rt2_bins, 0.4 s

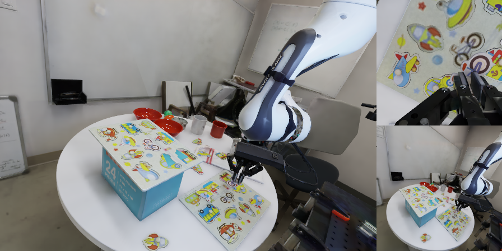R 414 -63 83, -3 1 -100, 86 51 -2, 12. Camera 254 499 485, 56 -72 -42, -69 -68 24

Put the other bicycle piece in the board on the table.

0 121 135 110 128 127 108 254
